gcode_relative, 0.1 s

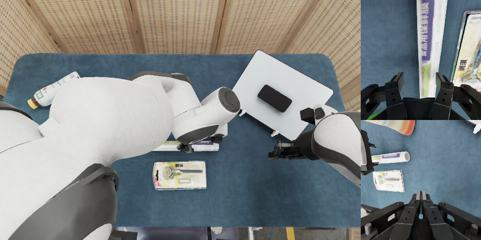R 333 -271 189, -2 44 -90, -2 -90 -44, 1. L 407 8 53, -2 35 -94, -100 -6 0, 53. Camera 144 -4 855, 39 2 -92, 7 -100 1

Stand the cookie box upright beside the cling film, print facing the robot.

T1 G91 G1 X5.3 Y21.3 Z8.0 A-0.2 B3.6 C-7.3 S0.1
T2 G91 G1 X16.4 Y22.7 Z3.3 A-2.9 B2.2 C-1.9 S12.6
